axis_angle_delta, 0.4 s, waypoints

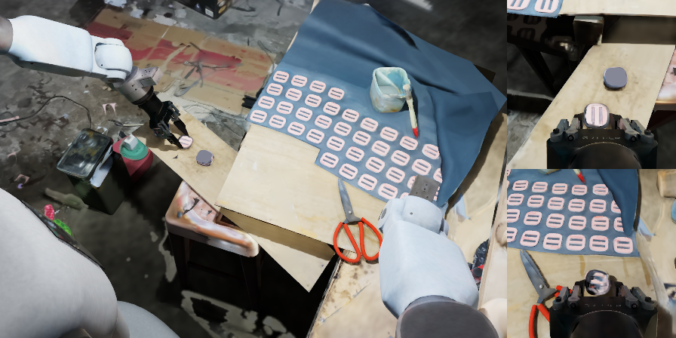R 634 -301 53, 49 12 -87, 23 -97 0, 43. L 533 299 -54, 21 -46 -87, -91 -41 0, 42. Camera 74 -363 963, 42 37 -83, 66 -75 0

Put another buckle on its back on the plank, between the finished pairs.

right position: 0.0 0.0 0.1; rotation: -0.57 0.53 0.63 0.2; gripper: 2.6
left position: 0.1 0.0 -0.1; rotation: -0.11 -0.99 0.05 0.2; gripper: 2.7
